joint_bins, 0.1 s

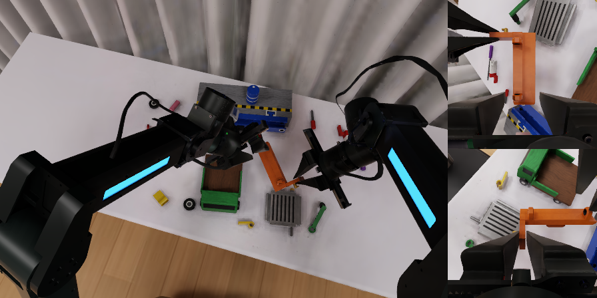R joints 6 124 96 -69 -28 60, 370 -118 138, -18 47 -87, 83 54 13, 8. L joints -24 118 76 -14 31 -56, 414 -21 140, 24 -67 -71, -31 64 -71, 45. Camera 149 6 763, 38 7 -92, 20 -98 0

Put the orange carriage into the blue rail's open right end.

128 128 128 128 128 128 0 129 125 126 126 128 129 137
